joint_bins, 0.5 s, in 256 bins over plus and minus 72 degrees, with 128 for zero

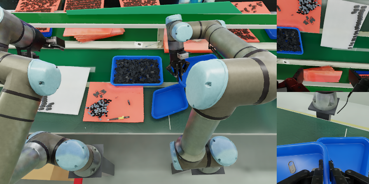R joints 93 -76 99 -80 -99 -11, 394 -194 152, -55 -17 -82, -30 96 0, 13. L joints 73 -128 111 -102 -82 -16, 367 371 436, 49 0 -87, -2 100 -2, 87. Camera -109 39 943, 47 -1 -88, -3 -100 0

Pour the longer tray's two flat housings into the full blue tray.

161 143 90 147 149 120 1 128 128 128 128 128 128 254
